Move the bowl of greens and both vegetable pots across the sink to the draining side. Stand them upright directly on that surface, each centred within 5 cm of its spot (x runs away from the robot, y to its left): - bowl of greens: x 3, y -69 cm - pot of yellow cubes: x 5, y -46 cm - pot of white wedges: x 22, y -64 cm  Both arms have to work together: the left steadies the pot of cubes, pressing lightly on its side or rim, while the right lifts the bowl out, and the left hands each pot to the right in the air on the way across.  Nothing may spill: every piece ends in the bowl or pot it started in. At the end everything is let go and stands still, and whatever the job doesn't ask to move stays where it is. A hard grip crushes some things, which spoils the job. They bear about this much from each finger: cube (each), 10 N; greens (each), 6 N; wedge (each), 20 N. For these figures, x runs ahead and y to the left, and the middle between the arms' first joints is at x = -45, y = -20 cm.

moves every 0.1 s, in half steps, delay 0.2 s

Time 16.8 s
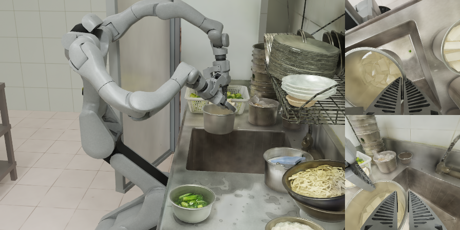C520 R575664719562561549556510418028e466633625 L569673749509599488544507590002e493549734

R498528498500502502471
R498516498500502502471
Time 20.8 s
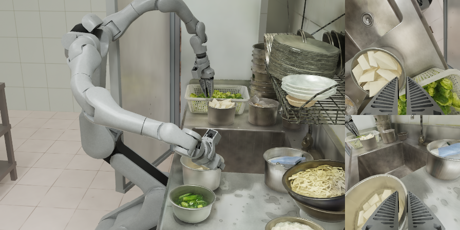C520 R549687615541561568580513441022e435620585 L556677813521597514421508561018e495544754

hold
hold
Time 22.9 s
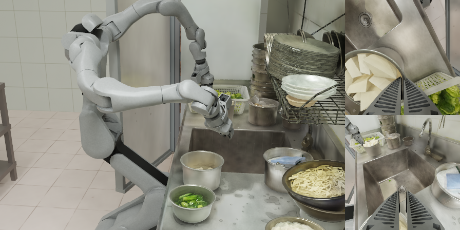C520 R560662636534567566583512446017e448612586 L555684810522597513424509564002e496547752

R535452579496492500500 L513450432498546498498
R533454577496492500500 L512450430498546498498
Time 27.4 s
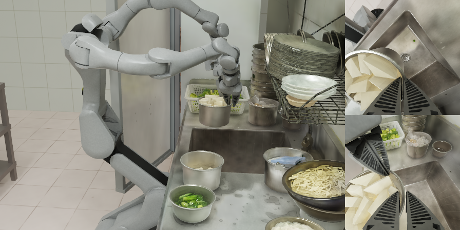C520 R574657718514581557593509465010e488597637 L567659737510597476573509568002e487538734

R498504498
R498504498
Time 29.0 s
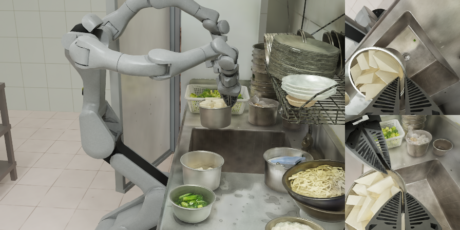C520 R573659717514581556593509464004e488598635 L567654738509596475573510568013e487536735

R513486382502516502497 L509462563502468500532
R516488357502520502497 L509480563500468500539e497480530
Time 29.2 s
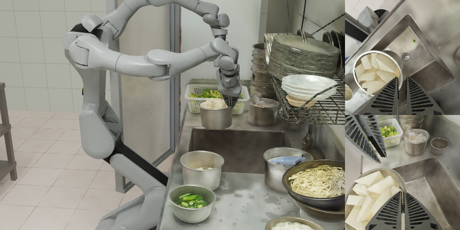C520 R573658711515582556592509462004e487598631 L568646740510596476570511571026e485534735

R514486352502520504497 L508484555500472498525e497482530
R512486350502518504497 L504490532500484498514
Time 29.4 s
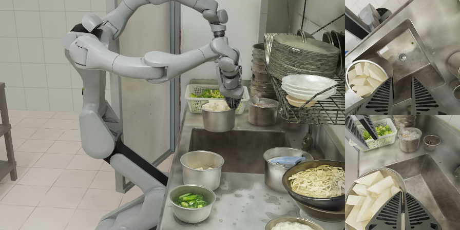C520 R575657698518582555590508457004e485598623 L568643747512597477561510578052e485532737

R514484352502518502497 L499498510500494500500
R516480351502520502497
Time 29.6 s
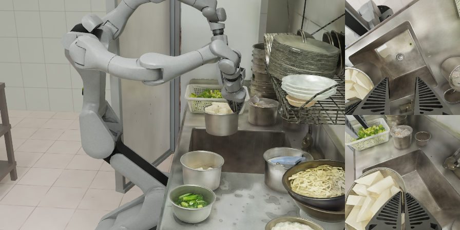C520 R576656684521582554587510451004e482598615 L569642751515596478555510583068e484530740

R516480349502520502497
R517482347502520500497
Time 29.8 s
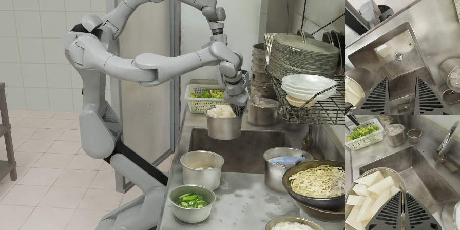C520 R577655669523582553584511446004e479597609 L569641752515597479554510584069e484530740

R515484347500522500497
R509488346500524500497
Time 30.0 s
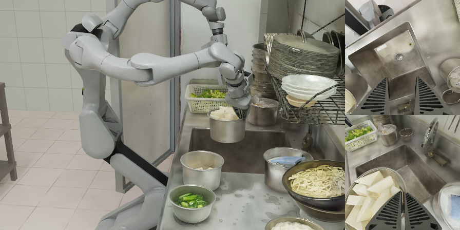C520 R579653655526581552580512441004e477595604 L569641752515597479554510584069e484530740

R507488344500526500497
R501492343500530502497
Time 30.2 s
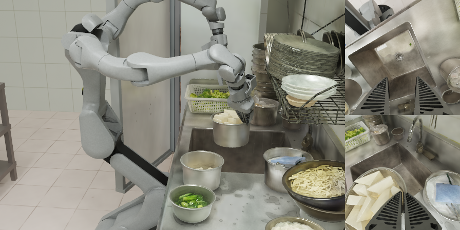C520 R580652640530581550575512435004e474594600 L569641752515596478554510584069e484530740

R499494343502532502497
R491500344502536500497
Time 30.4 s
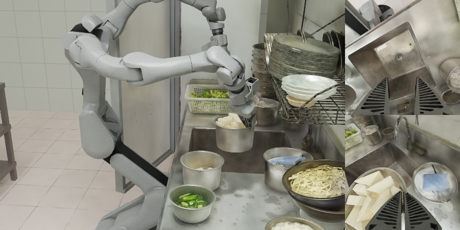C520 R580651625534581547569513428004e472593597 L569642752515596479554510584069e484530740

R489500342500540500497
R481506345500544500497
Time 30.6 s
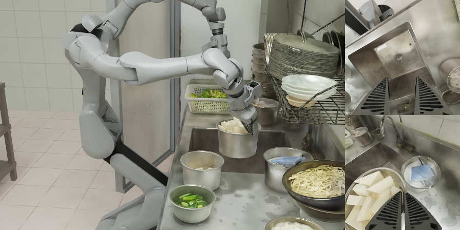C520 R580651610539581543560513421004e469593594 L569642752515597479553510584069e484530740

R479508347502544500497
R474522354502542500497
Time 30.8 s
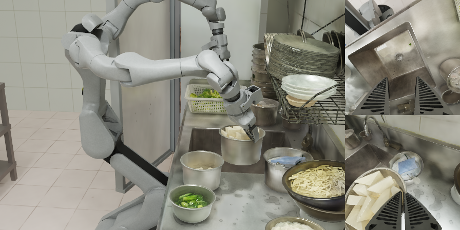C520 R579651594545582537549512413004e466592591 L569642752515597479553510584069e484530740

R477530362502542500497
R479548398502532502497
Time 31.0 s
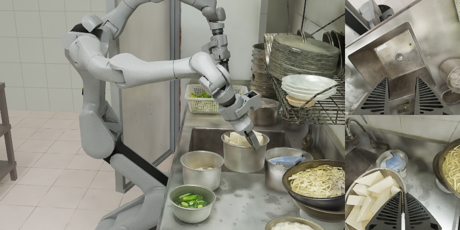C520 R577652579550581530535512407004e462593588 L569642752515597479553510584069e484530740

R484562427502522502497
R494572462502510500497
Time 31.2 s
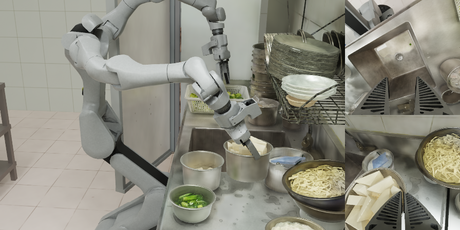C520 R575656566553581523523512403004e460594587 L569642752515597479553510584069e484530740

R498580478
R499584490
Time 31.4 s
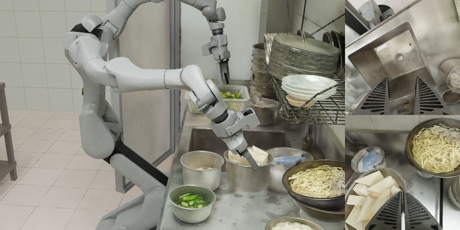C520 R573662559554582520516513402004e460596587 L569642752515597479553510584069e484530740

R501584494
R502580498
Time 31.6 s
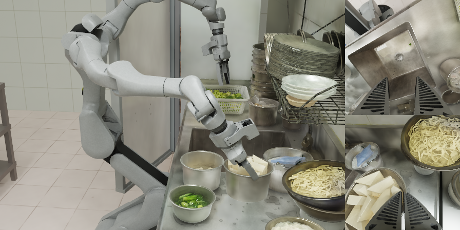C520 R573670557554582519516512402004e460600589 L569642752515597479553510584069e484530740

R500574502
R500552502
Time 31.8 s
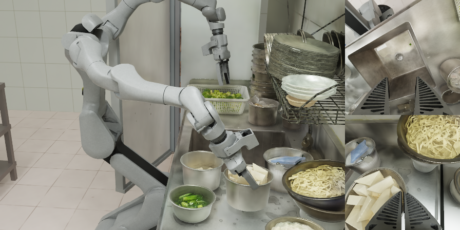C520 R573678555555581519515512402004e462603591 L569642752515597479553510584069e484530740

R500534504e512514519
R502516504500502500514e509506513
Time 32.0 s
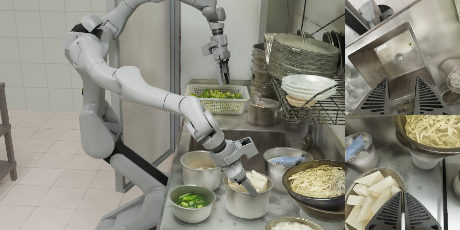C520 R573685555555581519515513402004e465605594 L569642752515597479553510584069e484530740

R500500500500500500510
R500500500500500500508
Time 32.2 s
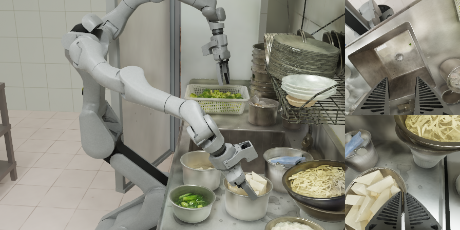C520 R573686555555581519516513402004e467606596 L569642752515597479553510584069e484530740

R504492496
R504494496
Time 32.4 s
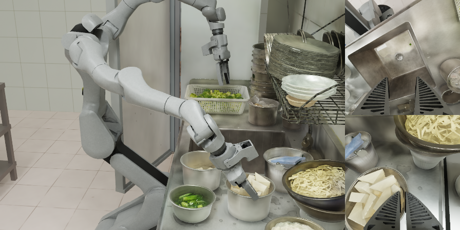C520 R574686555556581520516513402012e467606597 L569642752515597479553510584069e484530740

R500498496
R500500496
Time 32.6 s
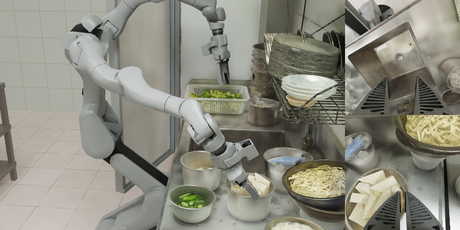C520 R574685555556581520516513402012e467606597 L569642752515597479553510584069e484530740

R498504496
R498504496
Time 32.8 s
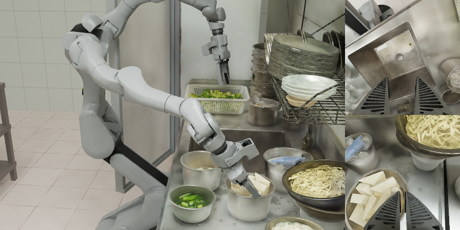C520 R574684555556580520516512402012e467605597 L569642752515597479553510584069e484530740

hold
hold
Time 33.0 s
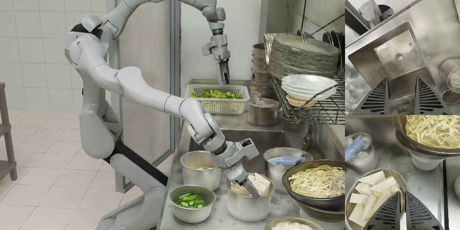C520 R574684555556581519516512402012e467605597 L569642752515597479553510584069e484530740

hold
hold
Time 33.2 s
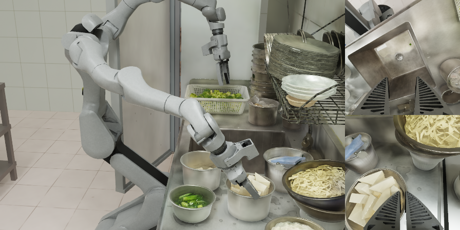C520 R574685555556581519516512402012e467605597 L569642752515597479553510584069e484530740

hold
R502484498
R501470494
R501444494
R495430494
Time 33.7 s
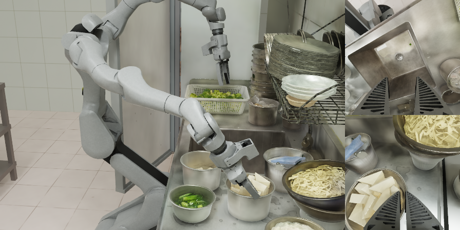C520 R574684555556581519515513402012e467605597 L569642752515597479553510584069e484530740

R481424492498500500528
R469424491500500500528
